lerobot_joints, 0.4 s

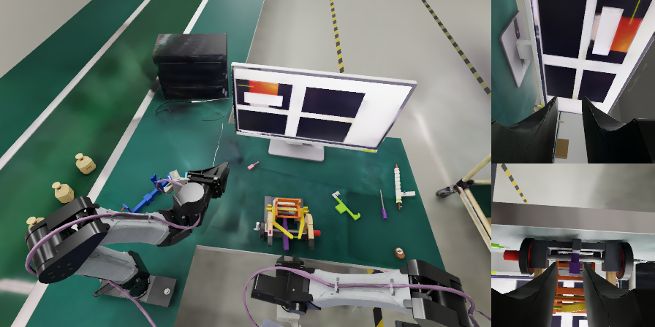R joints 87 127 89 -49 34 -101, 145 1 45, 56 2 -83, -11 99 -5, 25. L joints -41 77 21 49 -39 -99, 333 231 201, 100 -4 -9, 9 9 99, 24. Camera -141 80 869, 60 11 -79, 18 -98 0
{"right_j1.pos": 87.1, "right_j2.pos": 126.9, "right_j3.pos": 89.1, "right_j4.pos": -48.6, "right_j5.pos": 33.9, "right_j6.pos": -101.1, "right_grip.pos": 29, "left_j1.pos": -41.3, "left_j2.pos": 76.8, "left_j3.pos": 20.9, "left_j4.pos": 49.3, "left_j5.pos": -39.1, "left_j6.pos": -99.4, "left_grip.pos": 28}

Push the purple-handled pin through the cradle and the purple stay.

{"right_j1.pos": 92.9, "right_j2.pos": 116.8, "right_j3.pos": 79.9, "right_j4.pos": -49.7, "right_j5.pos": 33.8, "right_j6.pos": -79.3, "right_grip.pos": 43, "left_j1.pos": -41.3, "left_j2.pos": 76.8, "left_j3.pos": 20.9, "left_j4.pos": 49.3, "left_j5.pos": -39.1, "left_j6.pos": -99.4, "left_grip.pos": 28}
